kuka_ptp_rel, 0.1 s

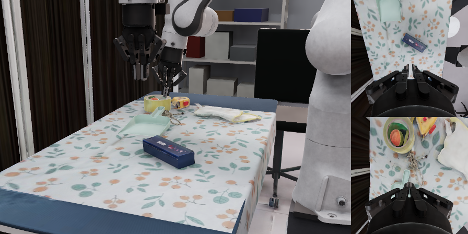R joints 36 15 -26 -133 24 154 17, 548 -154 108, 14 9 -99, -94 -31 -16, 1. L joints -11 -15 9 -142 3 126 40, 441 238 247, -1 0 -100, -100 -1 1, 12. Camera 15 1061 406, 36 -89 -28, -93 -38 0

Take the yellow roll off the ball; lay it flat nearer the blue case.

R: PTP_REL {A1 -0.71, A2 1.06, A3 -0.79, A4 1.52, A5 -0.32, A6 -1.51, A7 0.78}
R: GRIP(0.4)
